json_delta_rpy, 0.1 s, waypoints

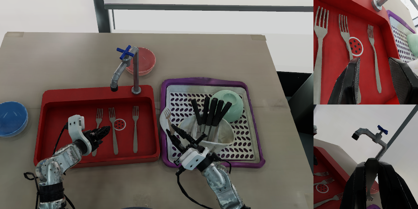R 331 -83 238, 68 70 21, 49 -65 58, 14. L 406 119 97, 74 -51 -43, -13 -74 66, 34. Camera 12 2 885, 52 -6 -85, -3 -100 6

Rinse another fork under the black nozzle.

{"right": {"position": {"x": 2.5, "y": -28.6, "z": 13.7}, "rotation": {"roll": 4.0, "pitch": 6.7, "yaw": -1.5}, "grip": 0.00}, "left": {"position": {"x": 7.4, "y": 14.1, "z": -9.1}, "rotation": {"roll": 9.2, "pitch": 1.3, "yaw": 1.1}, "grip": 0.29}}
